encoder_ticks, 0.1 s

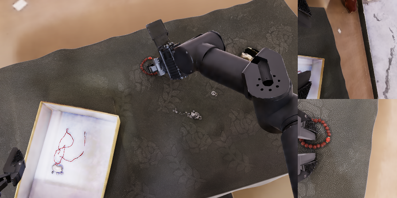R joints -68 -18 102 -46 -110 31 -23, 569 -140 14, 36 7 -93, 17 -98 -1, 28. L joints 19 11 27 -154 -14 71 -55, 376 334 297, 79 -21 -58, -28 -96 -4, 82. Camera 163 13 1165, 25 -7 -97, -28 -96 0
1275,1847,3205,1521,802,2404,1791,28,2260,2173,2358,300,1889,2860,1423,82

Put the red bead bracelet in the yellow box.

1276,1853,3207,1529,805,2402,1789,0,2260,2173,2358,300,1889,2860,1423,82
